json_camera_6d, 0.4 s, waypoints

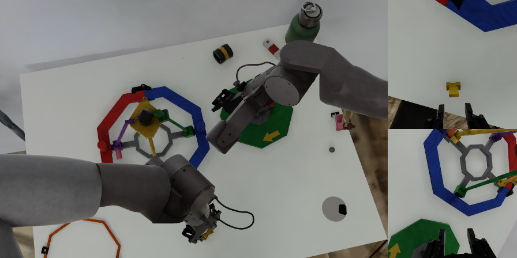R 67 -33 899, -38 23 90, -70 -71 -11, 37. L 27 222 868, 18 48 86, 72 -66 22, 33. Camera 960, 0 -31 -95
{"right": {"position": [0.067, -0.033, 0.899], "rotation": [-0.610, 0.667, -0.428, -0.695, -0.709, -0.114], "gripper": 0.037}, "left": {"position": [0.027, 0.222, 0.868], "rotation": [-0.672, -0.575, 0.466, 0.717, -0.662, 0.217], "gripper": 0.033}}

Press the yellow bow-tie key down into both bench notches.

{"right": {"position": [0.067, -0.033, 0.899], "rotation": [-0.610, 0.667, -0.428, -0.695, -0.710, -0.114], "gripper": 0.038}, "left": {"position": [0.032, 0.237, 0.894], "rotation": [-0.671, -0.578, 0.464, 0.719, -0.660, 0.218], "gripper": 0.032}}
